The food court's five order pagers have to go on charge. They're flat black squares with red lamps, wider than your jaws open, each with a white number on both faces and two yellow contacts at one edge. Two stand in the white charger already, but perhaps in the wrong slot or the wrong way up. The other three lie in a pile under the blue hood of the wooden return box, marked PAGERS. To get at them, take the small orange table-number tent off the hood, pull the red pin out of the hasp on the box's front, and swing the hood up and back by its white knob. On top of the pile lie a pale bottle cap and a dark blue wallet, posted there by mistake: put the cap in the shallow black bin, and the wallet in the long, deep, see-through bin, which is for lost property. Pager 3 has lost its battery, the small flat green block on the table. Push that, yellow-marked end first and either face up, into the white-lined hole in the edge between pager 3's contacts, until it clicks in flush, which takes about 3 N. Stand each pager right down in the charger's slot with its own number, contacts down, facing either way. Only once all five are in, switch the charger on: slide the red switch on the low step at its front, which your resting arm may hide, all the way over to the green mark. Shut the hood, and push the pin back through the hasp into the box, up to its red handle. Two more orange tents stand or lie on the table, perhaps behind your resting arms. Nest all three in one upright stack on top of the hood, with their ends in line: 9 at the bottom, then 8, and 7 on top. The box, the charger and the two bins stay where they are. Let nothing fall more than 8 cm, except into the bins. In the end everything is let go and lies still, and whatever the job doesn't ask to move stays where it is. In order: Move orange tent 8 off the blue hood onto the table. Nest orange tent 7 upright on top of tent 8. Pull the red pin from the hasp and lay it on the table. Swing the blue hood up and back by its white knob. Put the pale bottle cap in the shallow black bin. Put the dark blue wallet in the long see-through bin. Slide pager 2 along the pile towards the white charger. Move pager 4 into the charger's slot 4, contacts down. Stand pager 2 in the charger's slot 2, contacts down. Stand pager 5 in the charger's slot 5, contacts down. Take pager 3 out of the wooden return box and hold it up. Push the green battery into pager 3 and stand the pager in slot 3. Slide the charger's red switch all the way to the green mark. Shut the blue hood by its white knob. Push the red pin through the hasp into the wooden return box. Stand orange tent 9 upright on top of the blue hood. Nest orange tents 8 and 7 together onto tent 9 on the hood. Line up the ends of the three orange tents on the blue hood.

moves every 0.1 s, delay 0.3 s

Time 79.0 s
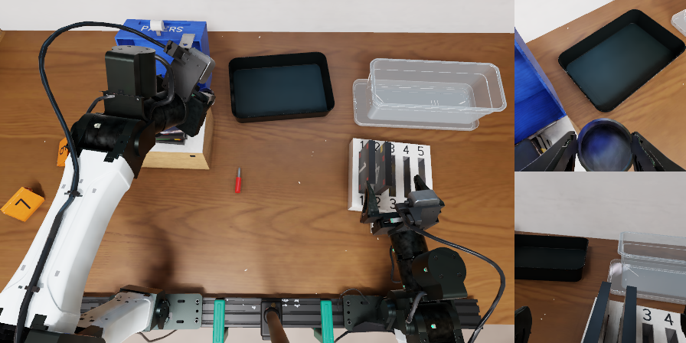C571 R566652298490509599599497510092 L478638337541565563583501444034

L520523536497481501500
L517518540499482501500
L515517540500483501500
L513520540500485501500
L513523540501486501500
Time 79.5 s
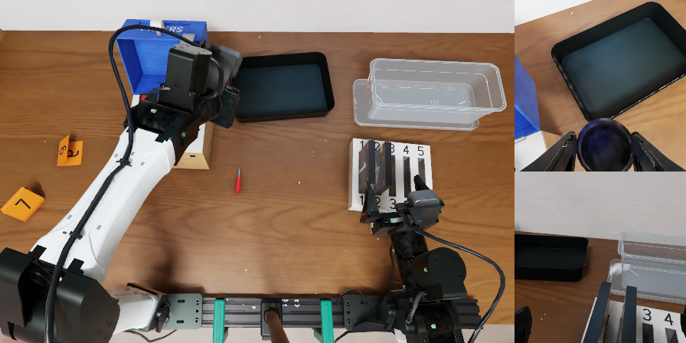C571 R566652298490509599599497510092 L488647346531569566591499458034

L512525540501488501500
L512526540501489501500
L512527540500490502500
L512527540500490502500
L508519530501492501500
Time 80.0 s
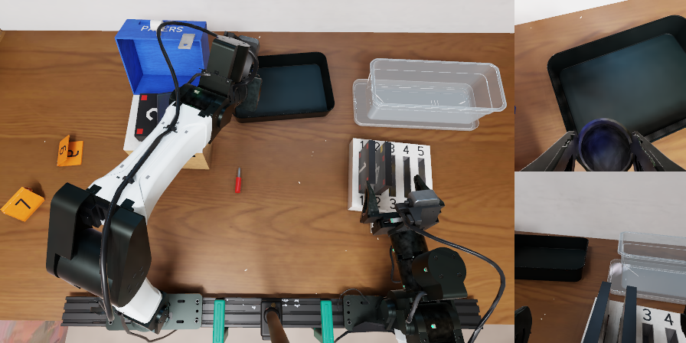C571 R566652298490509599599497510092 L495656360522569569595499470034

L508519529501492501500
L510520533502492501500
L514526538501492501500
L508525527500494502500
L506528525500494502500
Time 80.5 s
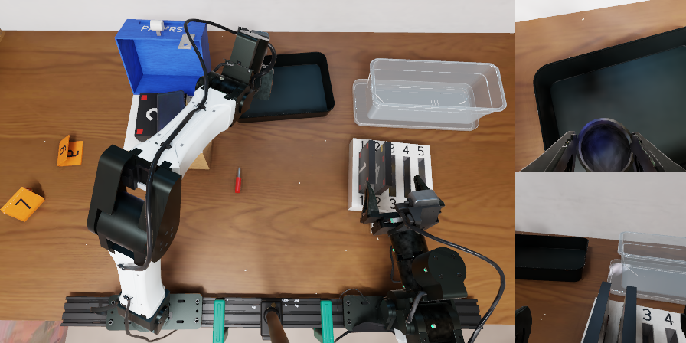C571 R566652298490509599599497510092 L501664371517569570597499477034

L507528526500493502500
L508529527501493502500
L504535518500495502500
L500535510499496502500
L498529508500496502500
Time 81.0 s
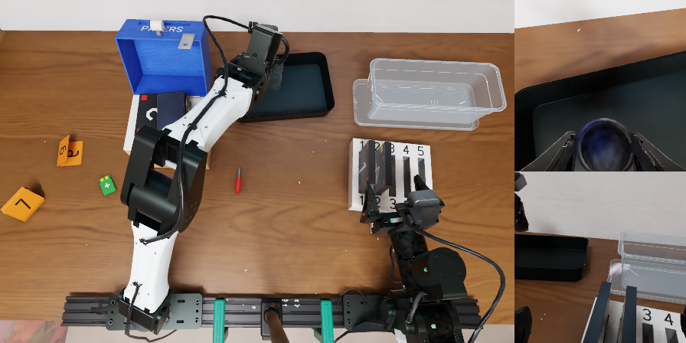C571 R566652298490509599599497510092 L506673381514569571598499482034

L497527506500497502500
L496526504499497503500
L495529501498497503500
L495532500497497504500
L495534500497497504500
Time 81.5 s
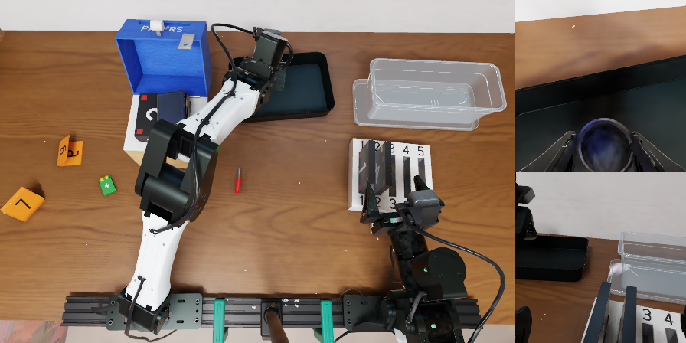C571 R566652298490509599599497510092 L507678383513567573599498483034

L495535499497497504500
L495534499497498504500
L494533498496498504500
L494530498496498503500
L494527498497498503500
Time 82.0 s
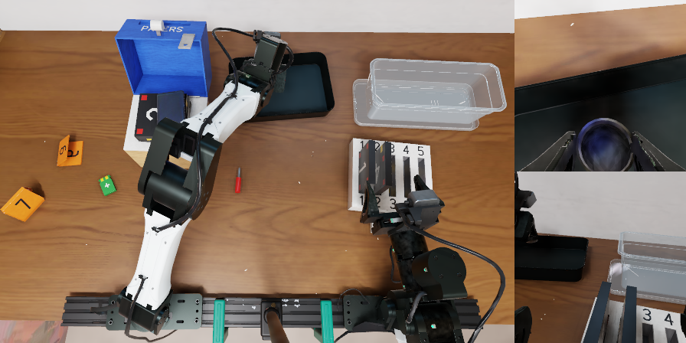C571 R566652298490509599599497510092 L507681384513567573599499484034

L495525499497498503500
L494525498497498503500
L495524499497498503500
L495524499497498503500
L495520499497498503500
